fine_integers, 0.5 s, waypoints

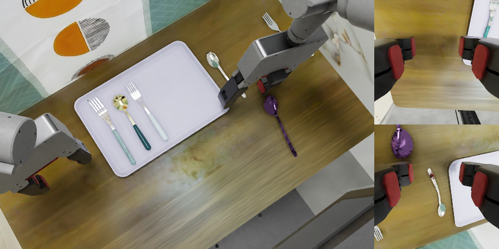R 410 -197 49, 4 23 -97, 19 95 23, 106. L 493 318 108, 0 0 -100, 0 -100 0, 106. Camera 222 128 1032, 20 -14 -97, -56 -83 0
41041,-19672,4855,3026,30848,3648,10600,49269,31845,10771,-31392,59,-64,10583

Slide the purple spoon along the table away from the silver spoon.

35219,-20354,6245,3060,30765,3735,10592,49259,31853,10757,-31400,125,-53,10596
